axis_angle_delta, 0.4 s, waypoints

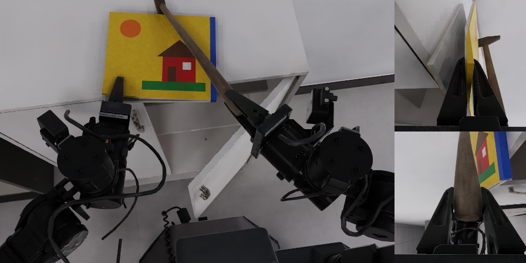R 298 -48 63, 82 56 -11, -9 -5 -99, 28. L 363 127 28, 98 -15 -16, 13 -24 96, 5. Camera 105 30 544, 30 -4 -95, -13 -99 0

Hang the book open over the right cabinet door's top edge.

right position: 1.9 -2.6 1.1; rotation: -0.82 -0.56 -0.14 15.4; gripper: 0.0
left position: 0.1 0.0 0.0; rotation: 0.42 -0.87 0.26 0.1; gripper: 0.0
